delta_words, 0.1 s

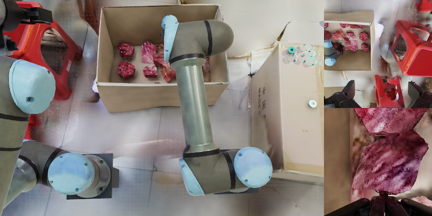R 42 1339 757, 1 100 9, 8 9 -99, 0. L -332 563 404, -1 88 48, -100 1 -4, 88. Camera 1377, 0 96 29, 100 0 0

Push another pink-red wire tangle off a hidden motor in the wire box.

R right 14 up 3 away 2 tipnear 1 L open 1
